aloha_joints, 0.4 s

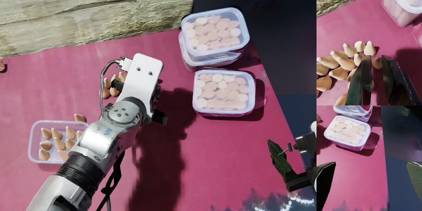R joints -27 -7 -21 -33 -49 69 79, 306 -205 144, 77 23 -60, 29 -96 1, 82. L joints -65 11 -36 53 -41 26 6, 433 21 34, 70 -29 -65, -37 -93 1, 13. Camera 115 3 746, 37 1 -93, 2 -100 0
[-1.128, 0.200, -0.630, 0.927, -0.720, 0.460, 0.103, 0.15, -0.470, -0.121, -0.369, -0.583, -0.848, 1.200, 1.371, 1.00]

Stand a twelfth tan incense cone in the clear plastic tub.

[-1.132, 0.187, -0.636, 0.954, -0.709, 0.440, 0.104, 0.07, -0.470, -0.121, -0.369, -0.583, -0.848, 1.200, 1.371, 1.00]
